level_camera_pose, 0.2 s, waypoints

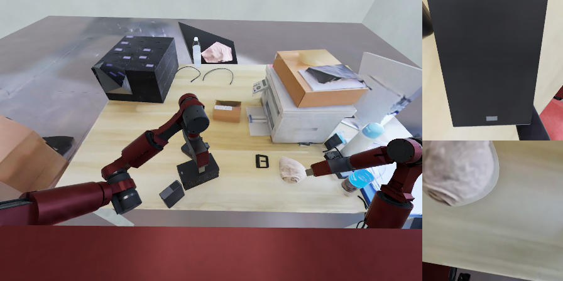R 421 591 324, -6 94 34, 99 0 17, 92. L -60 597 376, 1 100 -2, 41 -3 -91, 92. Base. Head 0 51. Camera 731, 0 78 63, 100 0 0
R605648331494594534599500517092 L485649344501600498541497409092 B500500500 E500500

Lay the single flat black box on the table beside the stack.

R605648331494594535599500517092 L485653345504599491541490410092 B500500501
